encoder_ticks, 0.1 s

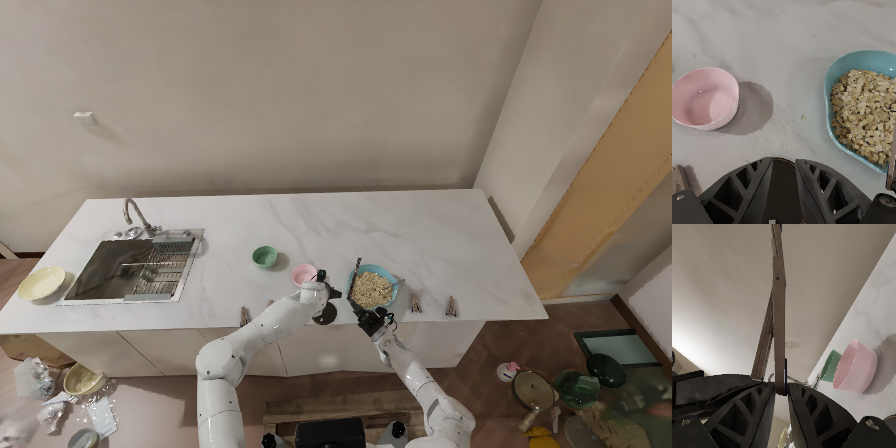R joints -59 -61 42 -57 109 2 43, 593 -98 136, 77 59 24, 40 -16 -90, 7. L joints 6 -70 0 -72 -118 33 48, 625 -6 170, 61 -17 -77, -26 -97 1, 16. Camera -65 -10 1250, 69 -4 -72, -8 -100 -2
1372,1357,2528,1397,3293,2074,2532,7,2116,1247,2045,1226,707,2418,2588,16

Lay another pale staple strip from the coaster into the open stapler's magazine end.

1369,1365,2531,1397,3297,2081,2536,0,2154,1265,2047,1196,716,2399,2601,15
